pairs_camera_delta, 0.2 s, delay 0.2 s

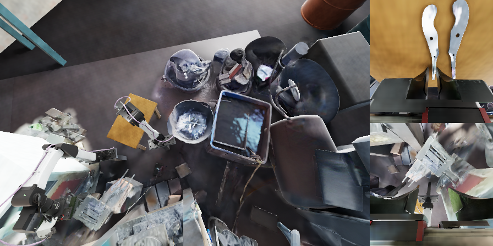R -604 439 796, 10 69 72, -97 22 -7, 87. L -442 -30 1334, -23 19 96, 47 -84 27, 21. Camera 1477, 1 -27 -96

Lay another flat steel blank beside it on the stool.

R: position x=+0 y=+0 z=+0 rotation rx=+0.0 ry=+0.1 rz=+0.0 grip=+1 | L: position x=+2 y=-19 z=-54 rotation rx=+0.9 ry=+0.4 rz=-0.4 grip=+1
